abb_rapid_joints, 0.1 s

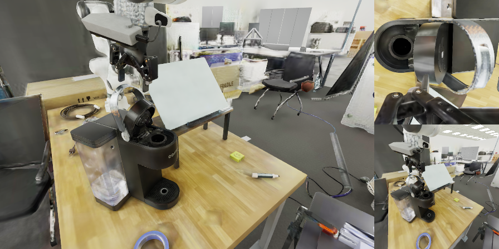R joints -9 16 22 -92 -7 119 90, 684 132 422, 21 4 -98, 95 23 21, 87. Camera 216 411 584, 59 -64 -49, -74 -67 -1
MoveAbsJ [-8.6,15.7,22.3,-92.4,-7.4,118.8,90.2], vmax, fine, tool0;
g_MoveTo 87.5;

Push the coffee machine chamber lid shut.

MoveAbsJ [-6.8,20.6,22.6,-84.9,-9.1,114.0,90.9], vmax, fine, tool0;
